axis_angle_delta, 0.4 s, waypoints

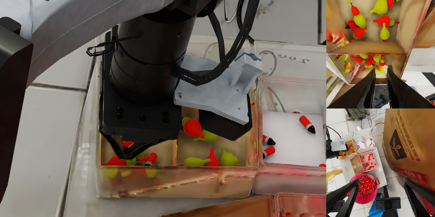R 279 -181 306, 45 -2 -89, -1 -100 1, 98. L 416 120 55, -4 11 -99, -95 -32 0, 25. Camera 0 -3 703, 57 13 -81, 30 -95 6

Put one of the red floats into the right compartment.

left position: -0.5 0.3 -3.2; rotation: -0.71 0.30 0.64 1.1; gripper: 2.5
